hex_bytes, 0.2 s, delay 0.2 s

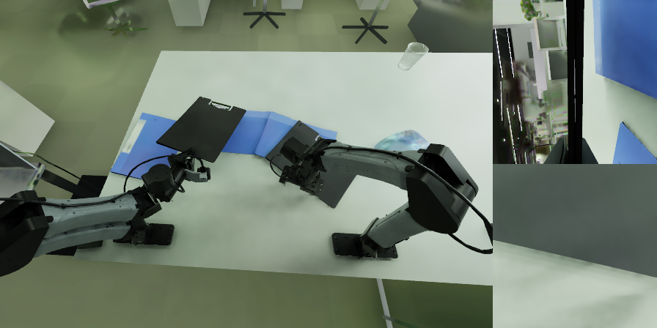R 178 696 265, -2 100 -1, 92 1 -40, 98. L -203 594 363, 31 20 93, -8 98 -19, 6. Camera 727, -2 89 47, 100 2 0

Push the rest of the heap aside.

7FE8058528008008000007FC8067FF800800800FFF
